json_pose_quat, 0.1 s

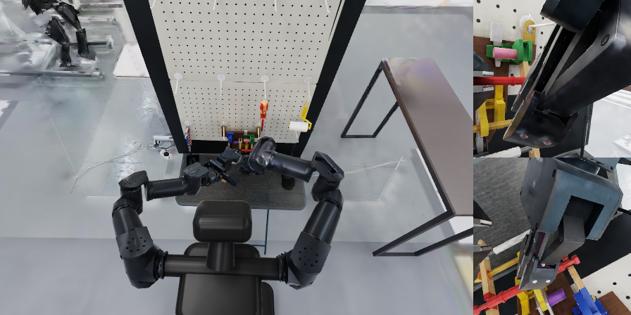R 522 -67 297, 52 14 -84, 79 -46 41, 20. L 590 -34 311, 75 -65 -14, -17 2 -99, 10. Camera -149 -43 1369, 55 1 -83, 3 -100 1
{"right": {"position": [0.522, -0.067, 0.297], "rotation": [0.086, 0.811, 0.514, 0.268], "gripper": 0.020}, "left": {"position": [0.590, -0.034, 0.311], "rotation": [0.244, -0.347, 0.671, -0.609], "gripper": 0.010}}

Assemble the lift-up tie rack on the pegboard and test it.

{"right": {"position": [0.523, -0.067, 0.297], "rotation": [0.086, 0.810, 0.514, 0.268], "gripper": 0.019}, "left": {"position": [0.590, -0.033, 0.309], "rotation": [0.243, -0.352, 0.668, -0.609], "gripper": 0.000}}
